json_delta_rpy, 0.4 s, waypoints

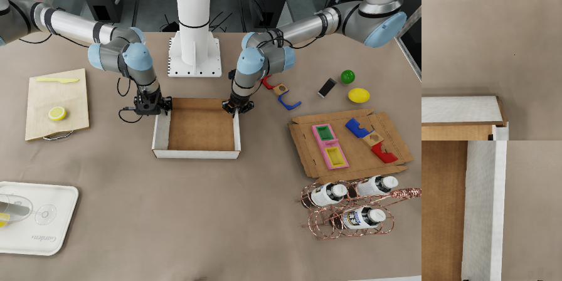R 360 -163 42, 0 0 -100, -2 -100 0, 75. L 371 167 36, 0 1 -100, 5 100 1, 10. Camera 855 -9 799, -43 7 -90, 6 100 5

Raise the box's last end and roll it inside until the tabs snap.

{"right": {"position": {"x": -3.1, "y": -5.5, "z": -10.8}, "rotation": {"roll": 0.0, "pitch": 0.0, "yaw": -2.6}, "grip": 0.85}, "left": {"position": {"x": -0.1, "y": 0.3, "z": -0.1}, "grip": 0.00}}
